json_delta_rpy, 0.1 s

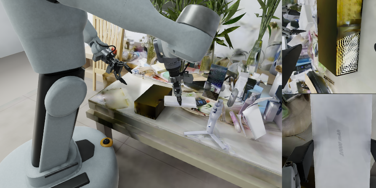R 485 -167 114, 21 -19 -96, -59 -81 3, 69. L 347 129 129, 28 -87 -42, -22 36 -91, 94. Camera -49 -720 631, 41 73 -54, 87 -49 0

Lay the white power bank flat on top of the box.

{"right": {"position": {"x": -4.8, "y": 11.2, "z": 0.5}, "rotation": {"roll": -0.1, "pitch": 0.3, "yaw": 4.1}, "grip": 0.29}}
